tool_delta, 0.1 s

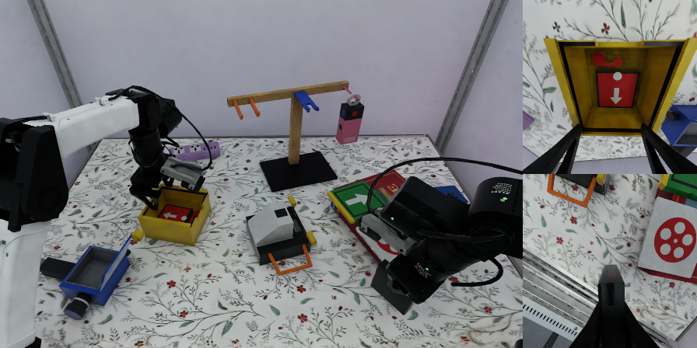R 228 517 312, -14 96 25, 79 -5 61, 22. L -249 558 577, -2 100 2, -22 2 -98, 78. Camera 647, -1 65 76, 100 1 0

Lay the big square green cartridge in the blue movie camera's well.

R529490493491503473485 L506509462496502493501
